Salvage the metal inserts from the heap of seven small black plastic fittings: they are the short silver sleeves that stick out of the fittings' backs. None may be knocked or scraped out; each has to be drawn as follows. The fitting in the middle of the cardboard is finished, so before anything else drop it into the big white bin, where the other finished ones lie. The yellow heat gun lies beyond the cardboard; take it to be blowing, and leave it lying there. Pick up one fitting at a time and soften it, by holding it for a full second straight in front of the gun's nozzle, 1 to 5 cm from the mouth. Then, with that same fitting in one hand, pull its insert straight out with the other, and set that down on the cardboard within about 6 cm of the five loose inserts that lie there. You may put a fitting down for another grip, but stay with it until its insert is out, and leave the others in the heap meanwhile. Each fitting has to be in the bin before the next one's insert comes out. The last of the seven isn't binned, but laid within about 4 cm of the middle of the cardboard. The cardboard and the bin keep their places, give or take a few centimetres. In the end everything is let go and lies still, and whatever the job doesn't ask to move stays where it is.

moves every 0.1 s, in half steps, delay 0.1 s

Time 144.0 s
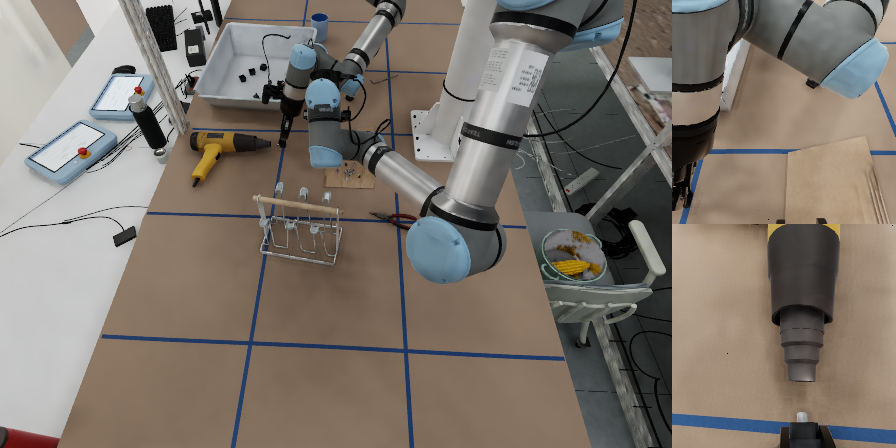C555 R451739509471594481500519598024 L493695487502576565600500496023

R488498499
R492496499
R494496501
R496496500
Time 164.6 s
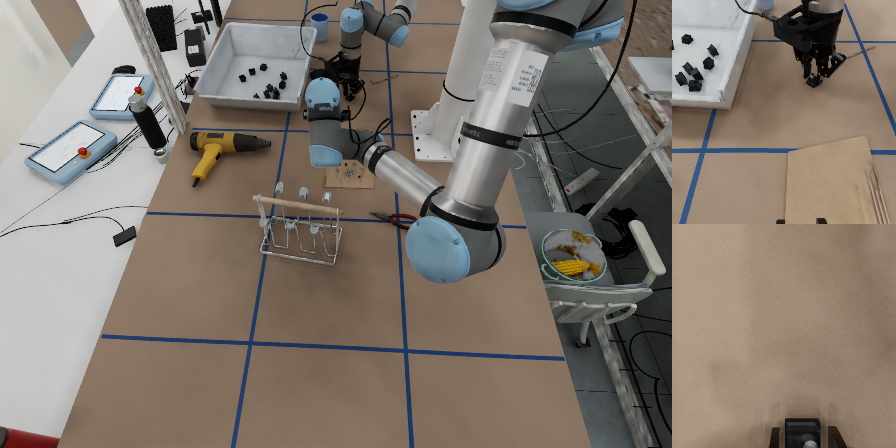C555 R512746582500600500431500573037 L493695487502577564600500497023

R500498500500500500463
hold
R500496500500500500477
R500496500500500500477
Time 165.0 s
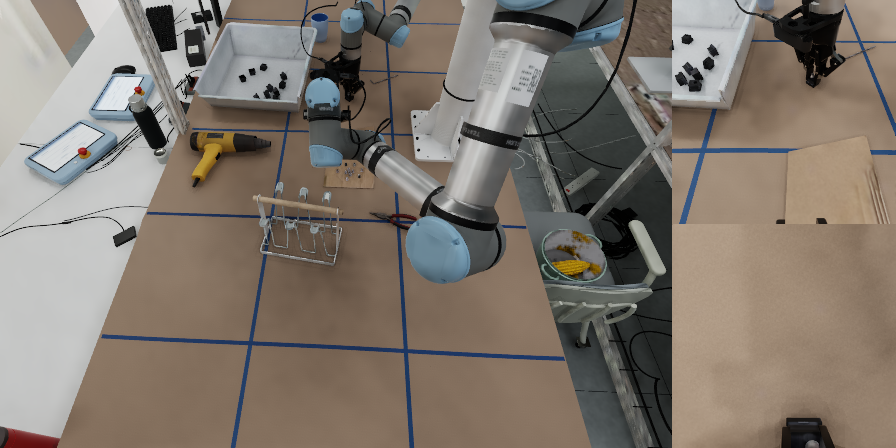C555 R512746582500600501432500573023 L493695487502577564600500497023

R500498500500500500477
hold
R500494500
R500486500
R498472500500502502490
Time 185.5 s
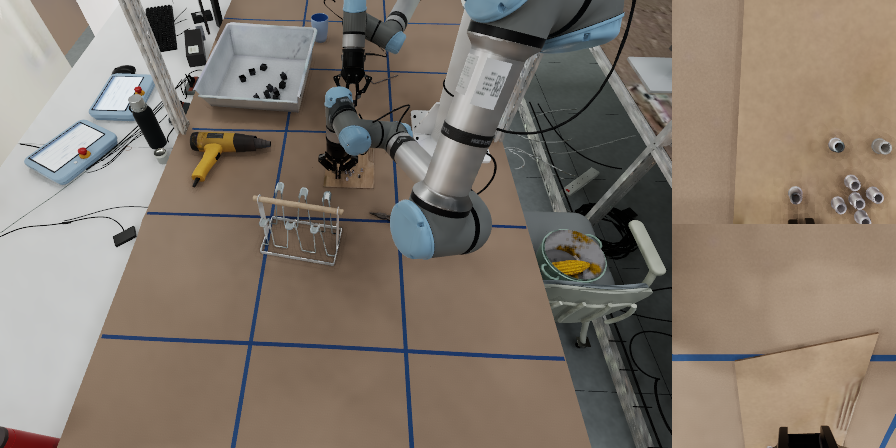C555 R513721537499583444600499496027 L501746476500600500600500496007

L500500500500500500514
L500500500500500500509
L500494500500500500509
L500488500500500500509
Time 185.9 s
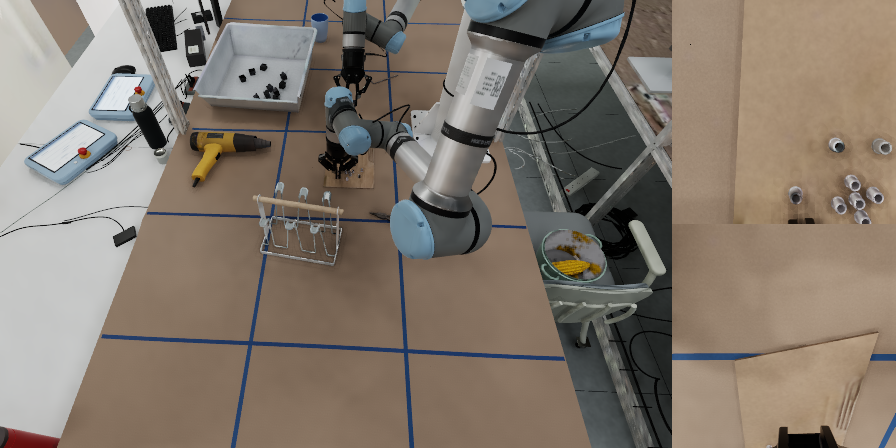C555 R513721537498583444600499496027 L501746476500600500600500496011

L500468500
L500448498
R500502500 L500426498
L500408498
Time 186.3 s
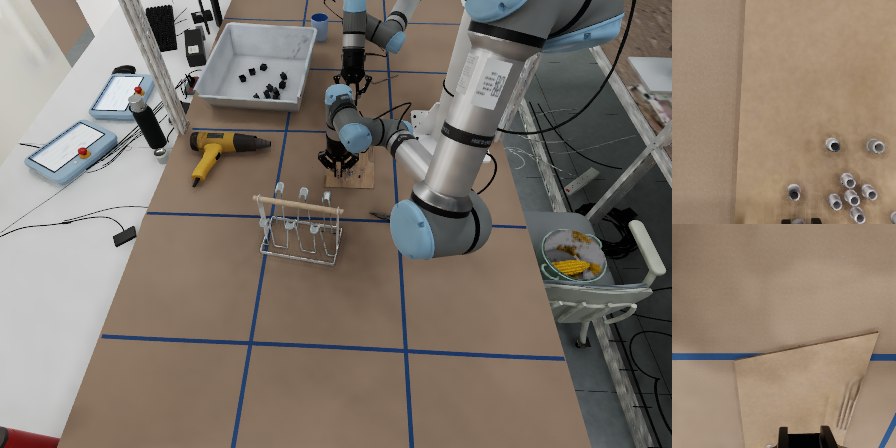C555 R513721537498583444600499496027 L501743476500600500600500496016

R499510486508500501490 L500374498
R500518472516500501490 L500344498
R499538440532500499490 L497316492508500501500
R501552414546500498490 L495296488516500501500
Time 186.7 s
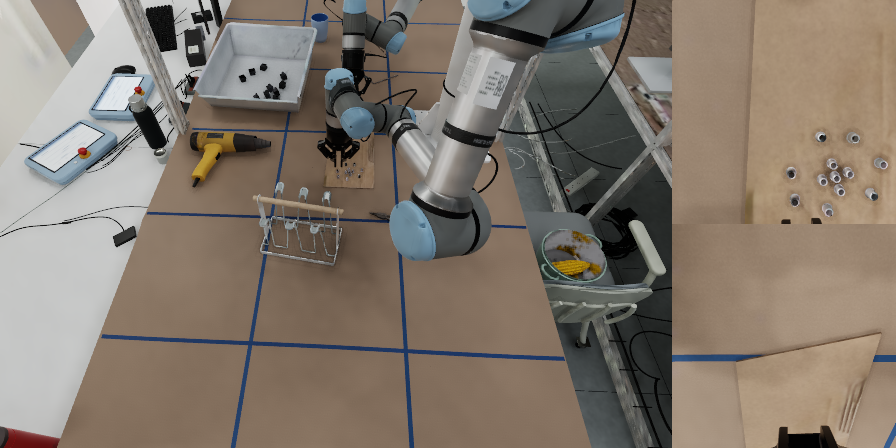C555 R512722536498584446600500496027 L501730476500600500600500496016

R499566392558498497490 L490284479532500499500
R500574378566498496490 L485278467546500498500
R501576371570498498490 L483290459558500497500
R501576371572498498490 L480300456568502498500
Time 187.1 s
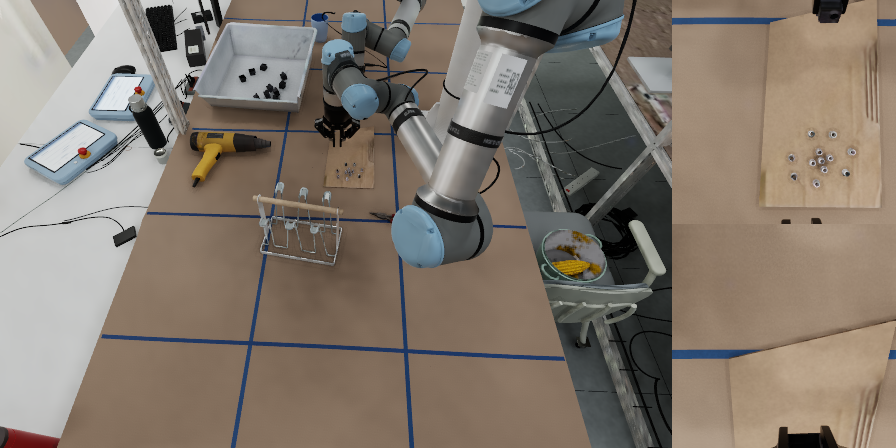C555 R512730524499594466600500495027 L500705474501599512600500496016

R503568387562498499490 L480344454570502498500
R504560405554498497490 L482384451572502498500
R505550435536498499490 L484426457562502499500
R504544457524500498490 L489458461552500498500
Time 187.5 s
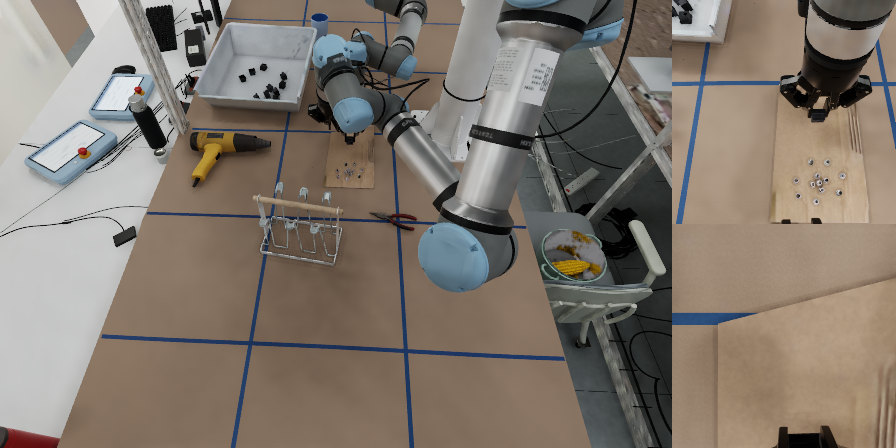C555 R511739510500600492600500496027 L497685469501592540600500496016

R504538476512500499490 L493476470534500499500
R503534488506500499490 L496488478522500500500
R503526492 L499494486512500499500
R504518496 L499498492506500499500
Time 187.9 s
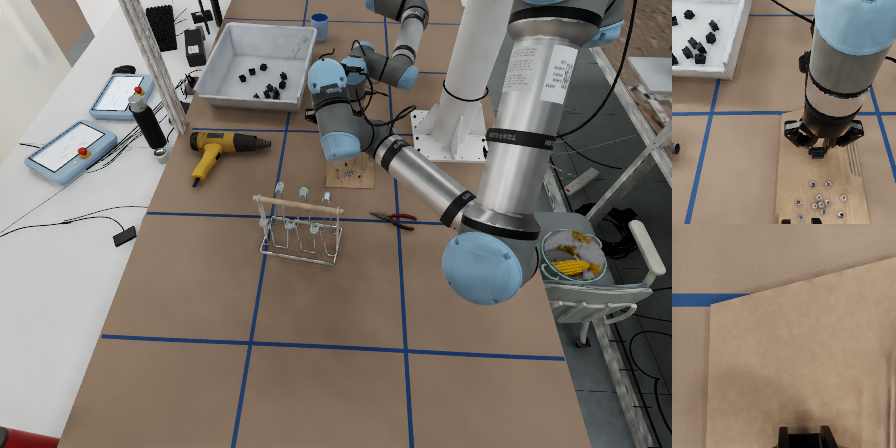C555 R511744507500600500600500496027 L496681466502584555600500496016

R504510496 L499498494
R504506496
R504502496
R504500496
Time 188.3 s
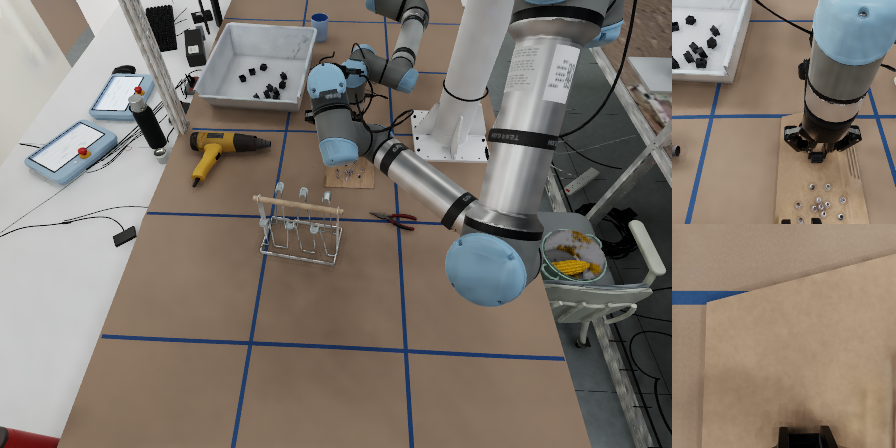C555 R511745506500600500600500496027 L496681465502582557600500496016

R502500498
R502498498500500500517
R502498500500500500517
R500492500500500500517
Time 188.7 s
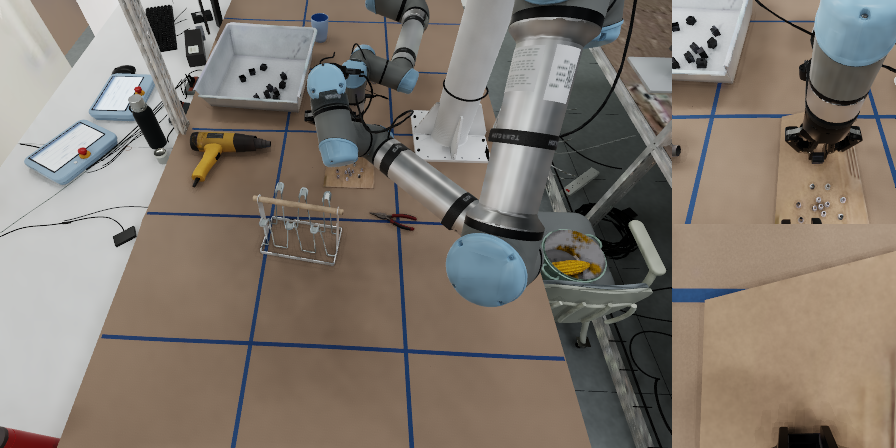C555 R512745506500600500600500496027 L496681465502582557600500496016

R500486500500500500517
R500462500500500500512
R498444502
R498424520
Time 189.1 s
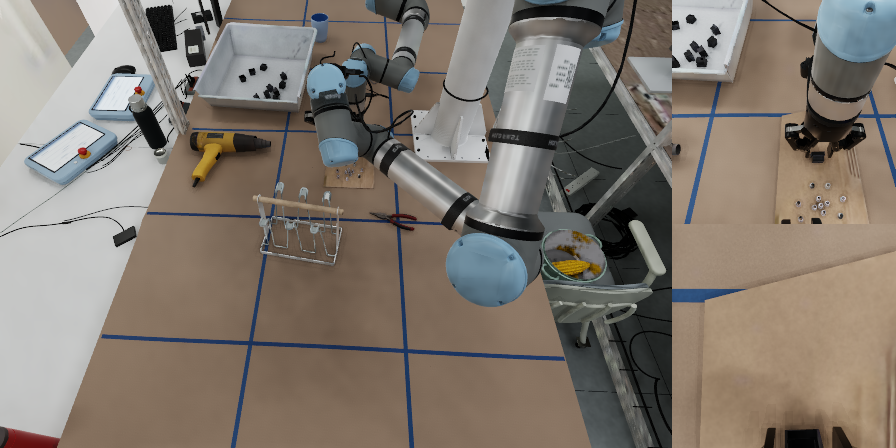C555 R512744506500600500600500496044 L496681464502583556600500496016

R497412538
R498392576
R499378608
R501360634
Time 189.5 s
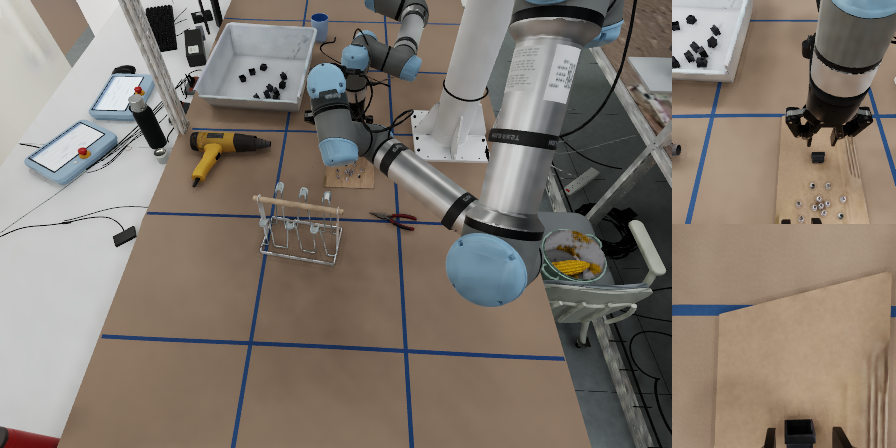C555 R512733509500600500600500496044 L496681464502583556600500496016

R503350652
R503354650
R504360646
R502392614
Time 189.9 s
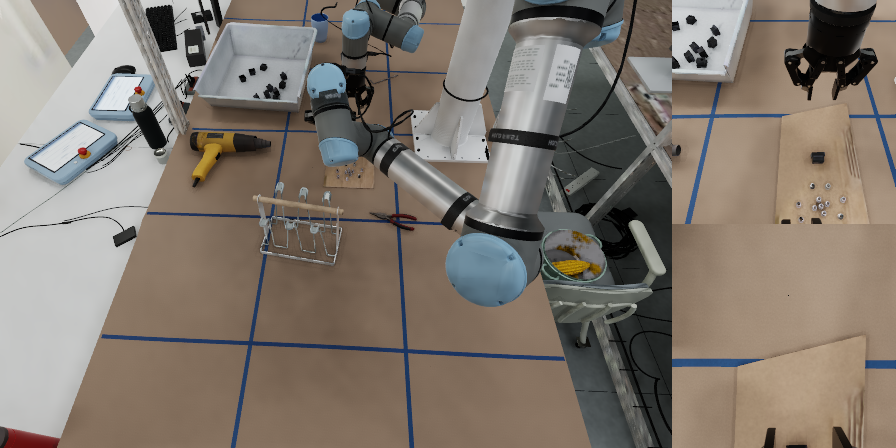C555 R513716526500600500600500496044 L496681465502583556600500496016

R501420586
R501452554
R499474532
R500486518
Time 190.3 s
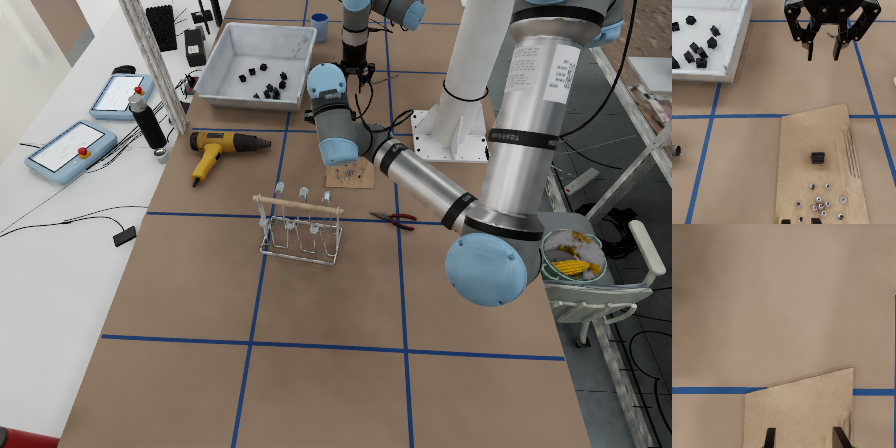C555 R513705536500600500600500496044 L496681465502583556600500496016

R499494512
R499498508
R497500506
R496500504
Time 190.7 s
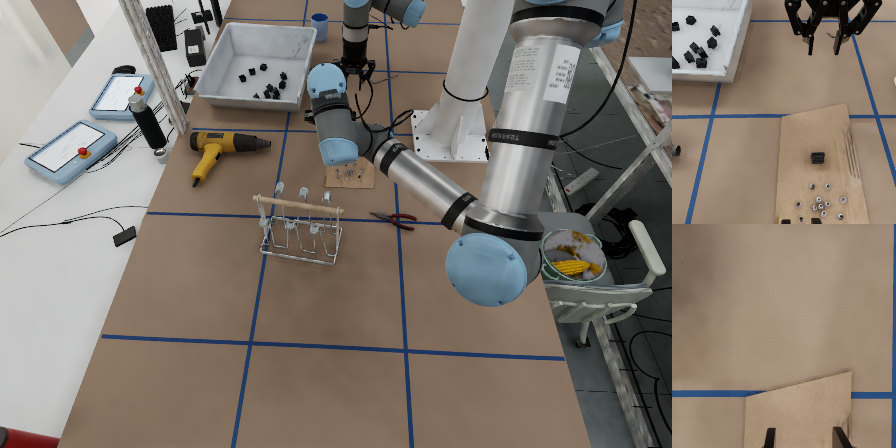C555 R513704538500600500600500496044 L496681465502583556600500496016

R498500504
hold
hold
hold
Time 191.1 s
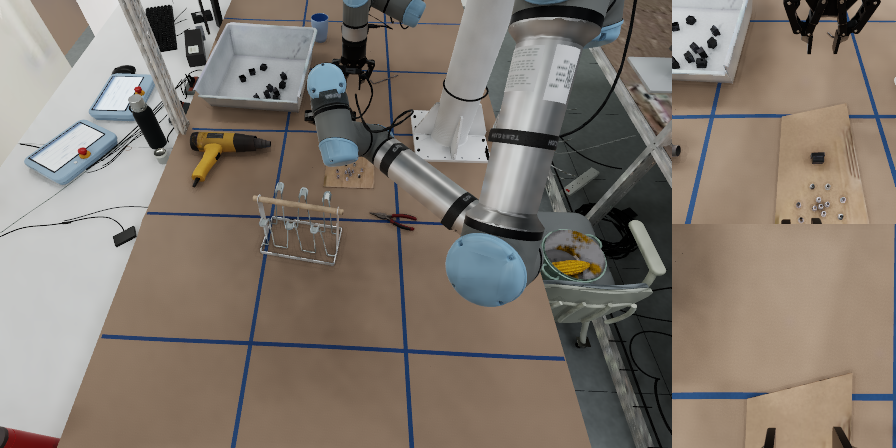C555 R513704538500600500600500496044 L496681465502583556600500496016

hold
hold
hold
hold
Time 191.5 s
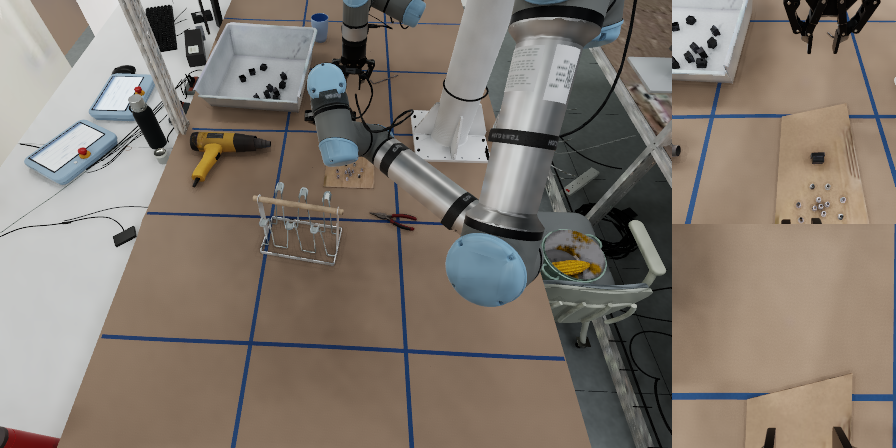C555 R513704539500600500600500496044 L496681465502583556600500496016

hold
hold
hold
hold
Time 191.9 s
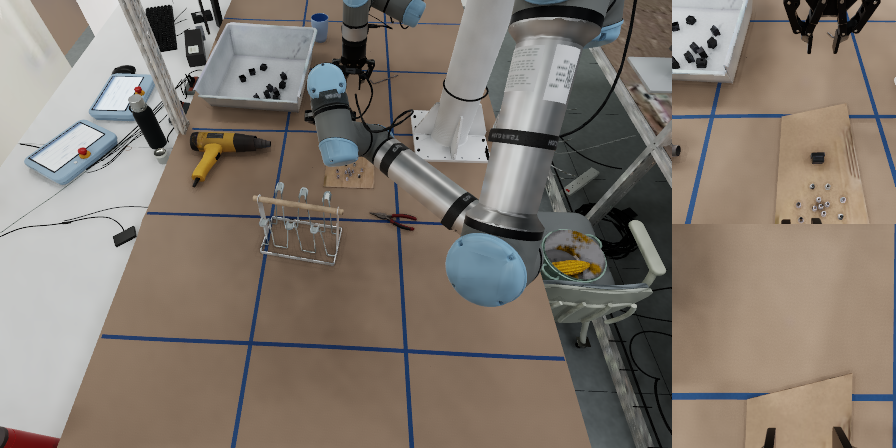C555 R513704539500600500600500496044 L496681465502583556600500496016

hold
hold
hold
hold
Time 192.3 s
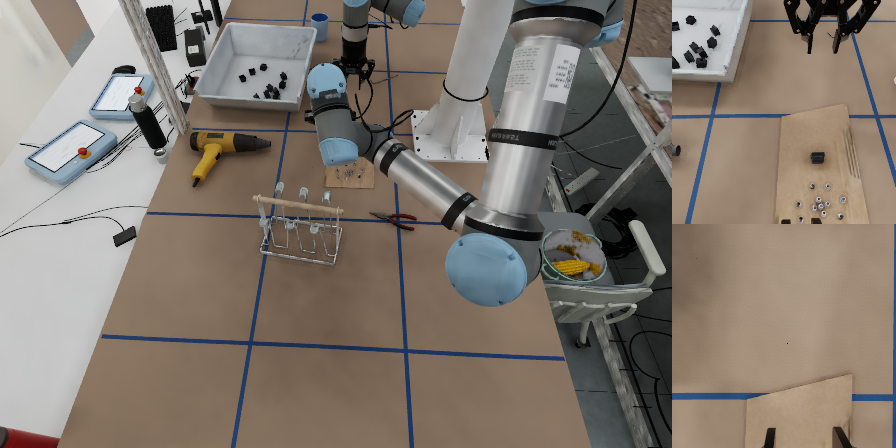C555 R513704539500600500600500496044 L496681465502583556600500496016

done
